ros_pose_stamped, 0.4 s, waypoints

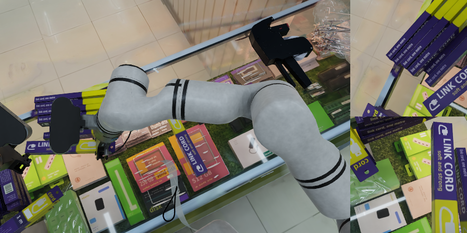R 403 112 64, 21 28 -94, 93 -35 10, 29. L 437 267 132, 43 -4 -90, -82 -44 -37, 30. Camera 118 43 743, 37 -18 -91, -43 -90 0
right_pose: {position: {x: 0.4030, y: 0.1115, z: 0.0644}, orientation: {x: -0.803, y: -0.570, z: -0.168, w: 0.055}}
right_gripper: {position: 0.0285}
left_pose: {position: {x: 0.4371, y: 0.2669, z: 0.1317}, orientation: {x: -0.824, y: 0.522, z: -0.197, w: 0.099}}
left_gripper: {position: 0.0297}

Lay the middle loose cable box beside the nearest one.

right_pose: {position: {x: 0.4015, y: 0.0355, z: 0.0897}, orientation: {x: -0.648, y: -0.747, z: -0.136, w: 0.049}}
right_gripper: {position: 0.0000}
left_pose: {position: {x: 0.4371, y: 0.2671, z: 0.1315}, orientation: {x: -0.824, y: 0.522, z: -0.196, w: 0.099}}
left_gripper: {position: 0.0286}
